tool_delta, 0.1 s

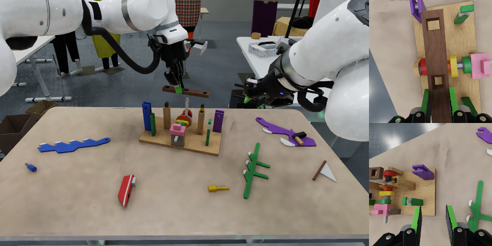R 212 313 522, -15 77 61, 93 32 -17, 36. L -10 351 668, 25 97 -7, -27 0 -96, 26. Camera 557, 1 61 80, 100 -2 0

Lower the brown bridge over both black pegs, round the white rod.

R500500500500500500501 L503502505500500499475
